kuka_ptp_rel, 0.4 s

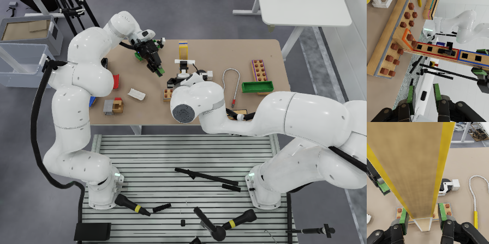R joints 44 -17 17 -136 -62 132 102, 380 1 252, 82 1 -58, 1 -100 1, 46. L joints -12 38 3 -80 -48 66 37, 482 120 151, -75 -56 -36, -17 -36 92, 30. Camera -192 -1 1043, 41 1 -91, 0 -100 -1

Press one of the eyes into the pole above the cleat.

R: PTP_REL {A1 0.13, A2 0.04, A3 0.00, A4 0.04, A5 -0.09, A6 -0.19, A7 0.37}
R: GRIP(2.6)
L: PTP_REL {A1 -1.10, A2 -6.65, A3 3.33, A4 -6.04, A5 5.48, A6 4.66, A7 -1.12}
L: GRIP(30.1)
